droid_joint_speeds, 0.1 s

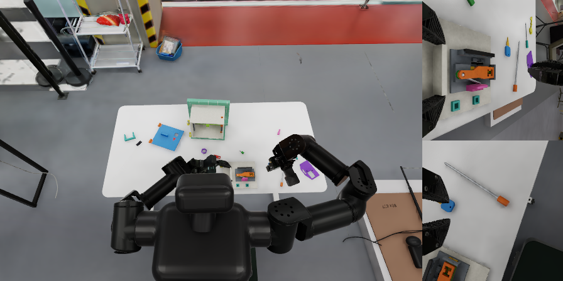R joints -62 -72 72 -108 63 -67 46, 372 -338 82, 17 -5 -98, -35 93 -10, 24. L joints -21 22 -50 -91 5 17 -46, 360 -127 13, 2 -86 -51, -100 -2 0, 70. Camera -122 -30 1256, 49 1 -87, 1 -100 -1

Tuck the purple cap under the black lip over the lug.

[0.12, -0.22, 0.00, 0.12, -0.33, 0.47, 0.20, 0.74, 0.00, 0.00, 0.00, 0.00, 0.00, 0.00, 0.00, 0.69]
